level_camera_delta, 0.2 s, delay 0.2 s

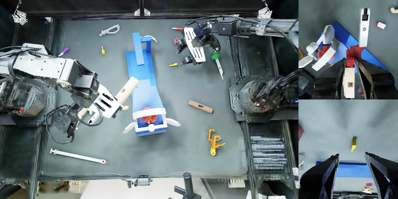R 137 756 379, -34 94 -9, 29 1 -96, 43. L -113 560 124, 17 98 -11, -79 20 59, 14. Camera 812, 1 97 25, 100 -1 0

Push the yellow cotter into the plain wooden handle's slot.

R499506497500505499488 L500500500500500500486
